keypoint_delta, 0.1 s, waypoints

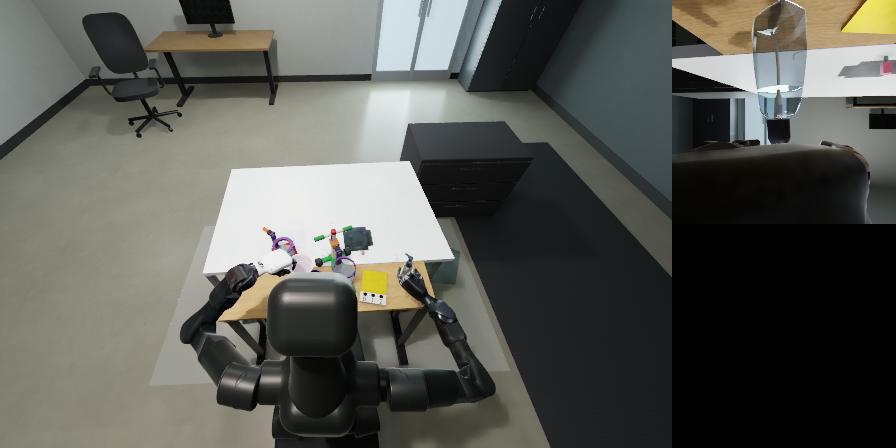R 310 1003 555, 9 34 94, -100 0 10, 57, tips -55 85 167, -60 158 180, -50 91 113, -69 94 108, -86 95 101. L -170 906 502, 22 97 14, 79 -26 56, 5, tips -4 123 149, -3 155 158, 16 107 102, 27 112 103, 43 113 105. Camera 1141, 0 78 63, 100 0 0

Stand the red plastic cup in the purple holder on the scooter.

R500500501506499499496500500t500501500i500499500 L565486516499500499505498505t500500500i500500500
